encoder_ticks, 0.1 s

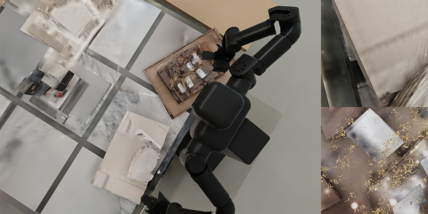R joints -46 -109 93 -143 -85 49 -20, 109 -388 125, 1 0 -100, 45 -89 0, 0. L joints 85 20 57 -119 12 27 -44, -6 594 114, 30 7 -95, -23 -96 -14, 0. Camera 203 180 1386, 5 -9 -99, -84 -54 1
1530,802,3110,422,1083,2605,1822,0,3017,2278,2693,693,2188,2355,1553,0

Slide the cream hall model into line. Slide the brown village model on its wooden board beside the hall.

1558,786,3125,417,1087,2570,1815,0,3007,2254,2687,694,2193,2331,1563,0
